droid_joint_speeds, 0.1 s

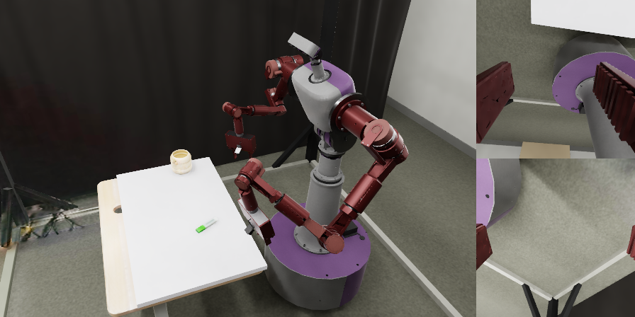R joints 110 -54 -90 -116 39 115 -23, 271 -416 -24, -13 -1 -99, 63 -77 -7, 92. L joints 20 79 -52 -92 -57 132 -61, 474 297 125, -30 -1 -95, 11 -99 -2, 55. Camera 919 1185 1155, -30 -77 -56, -93 36 0

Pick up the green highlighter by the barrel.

[0.00, 0.00, 0.00, 0.00, 0.00, 0.00, 0.00, 0.00, -0.47, 0.35, 0.25, 0.57, 0.11, -0.30, -0.17, 0.42]
